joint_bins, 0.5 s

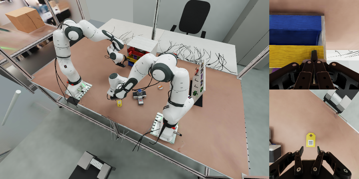R joints 61 20 26 -130 -17 148 -116, 20 7 59, 0 0 -100, -57 82 0, 59. L joints -33 17 -5 -127 104 152 49, 532 160 145, 76 -3 -65, 4 100 -1, 0. Camera -466 -403 1069, 53 25 -81, 43 -90 0

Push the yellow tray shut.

128 128 128 128 128 128 128 173 130 133 129 135 127 130 132 1
